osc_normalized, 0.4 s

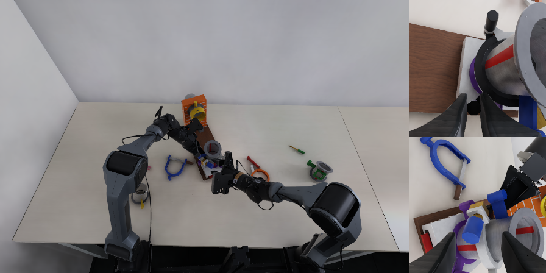R 300 15 119, 62 61 -50, 65 -5 75, 44. L 390 79 95, 3 -52 -85, -86 -45 25, 12. Camera -117 41 929, 57 2 -82, 3 -100 0

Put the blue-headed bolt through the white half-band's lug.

[0.046, -0.021, 0.073, -0.175, -0.345, 0.203, 0.11, 0.000, 0.000, 0.000, 0.000, -0.002, -0.003, 1.00]
